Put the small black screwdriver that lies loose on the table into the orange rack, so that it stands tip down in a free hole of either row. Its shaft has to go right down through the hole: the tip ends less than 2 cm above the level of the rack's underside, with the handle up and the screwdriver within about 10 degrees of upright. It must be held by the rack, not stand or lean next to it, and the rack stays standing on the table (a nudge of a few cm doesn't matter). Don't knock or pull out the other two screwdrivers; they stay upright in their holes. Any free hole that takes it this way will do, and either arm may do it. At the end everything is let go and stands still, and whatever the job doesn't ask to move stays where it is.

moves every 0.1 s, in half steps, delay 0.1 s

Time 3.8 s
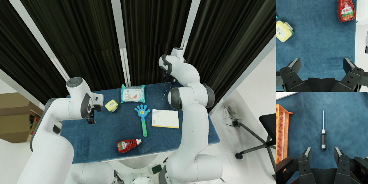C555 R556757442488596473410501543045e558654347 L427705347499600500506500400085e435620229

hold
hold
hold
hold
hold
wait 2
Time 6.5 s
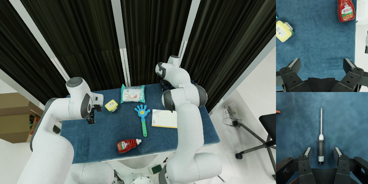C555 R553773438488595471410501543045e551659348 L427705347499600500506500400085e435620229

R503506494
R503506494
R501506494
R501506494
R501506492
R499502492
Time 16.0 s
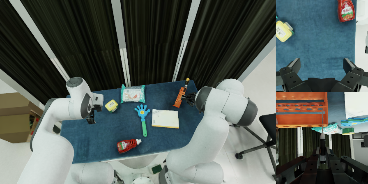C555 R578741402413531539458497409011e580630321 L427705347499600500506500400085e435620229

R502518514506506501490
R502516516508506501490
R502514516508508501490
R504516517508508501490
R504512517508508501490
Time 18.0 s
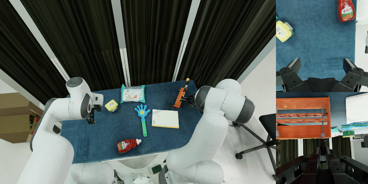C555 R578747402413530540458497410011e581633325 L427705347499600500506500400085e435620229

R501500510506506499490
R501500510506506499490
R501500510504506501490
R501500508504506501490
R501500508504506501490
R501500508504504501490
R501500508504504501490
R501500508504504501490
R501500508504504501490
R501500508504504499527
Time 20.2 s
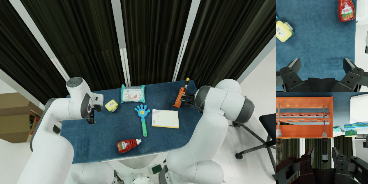C555 R578748403414529542456500410038e582634326 L427705347499600500506500400085e435620229

R527488484500500500540
R550472473500500500540
R564462465498500498534
R562460463498498498521
R561446458497496495509
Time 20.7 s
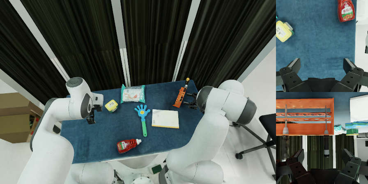C555 R585745402415527545453500412080e583633324 L427705347499600500506500400085e435620229

R559434456497494495500
R546434460495492495500
R535440467492494497500
R518458474490494497500
R503476478490494499500
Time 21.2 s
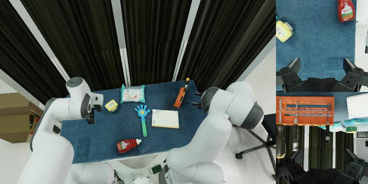C555 R595736397415527546453503412085e586631320 L427705347499600500506500400085e435620229

R497486481490494499500
R495492481490494499500
R495492481490494499500
R495492481490494499500
R495494481490494497500
R495494481490494497500
R495494481490494497500
R497494481490494497500
R497494481490494497500
R498492488492496497500
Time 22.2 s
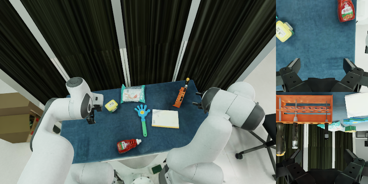C555 R596735396415527545454502411085e586630319 L427705347499600500506500400085e435620229

R498490490494496497500
R498490490494496497500
R498490490494496497500
R498490490494496497500
R499490490494498499500
R499492490494498499500
R499492492
R499494492
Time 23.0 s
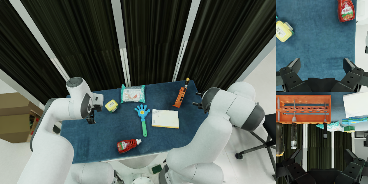C555 R595735396414528544455501411085e585630319 L427705347499600500506500400085e435620229

R499494492
R499494492
R499494492
R499494494
R499496496
R499498496
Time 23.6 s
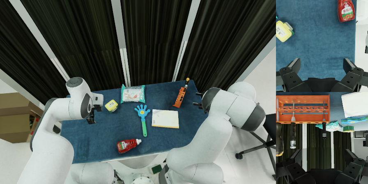C555 R596734395414528543455500411085e585629318 L427705347499600500506500400085e435620229

R498502498
R496504497
R496504497
R496504497
R496504497
R496504497
R498504500
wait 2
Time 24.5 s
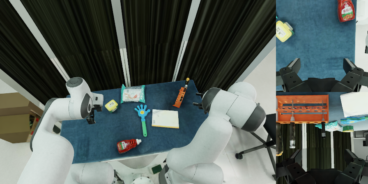C555 R595734395414528543455499411085e585629318 L427705347499600500506500400085e435620229

hold
hold
hold
hold
hold
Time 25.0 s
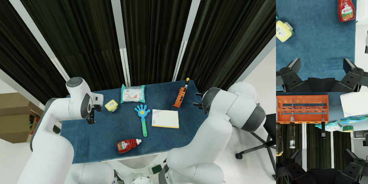C555 R595734395414528543455499411085e585629318 L427705347499600500506500400085e435620229

hold
hold
hold
hold
hold
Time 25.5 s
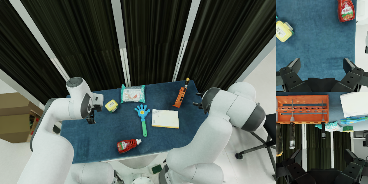C555 R595734395414529543455499411085e585629318 L427705347499600500506500400085e435620229

done
